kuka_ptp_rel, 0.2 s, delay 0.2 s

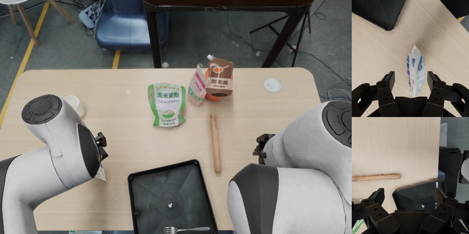R joints 1 -40 1 -153 0 113 44, 335 -245 320, 0 -1 -100, -100 -3 0, 85. L joints -118 51 112 -153 -46 116 121, 364 235 201, -5 9 -99, -70 71 10, 55. Camera 230 -49 882, 39 4 -92, 7 -100 -1

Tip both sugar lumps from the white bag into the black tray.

L: PTP_REL {A1 0.10, A2 0.16, A3 -0.20, A4 -0.11, A5 -0.43, A6 -0.01, A7 0.01}
L: GRIP(55.0)
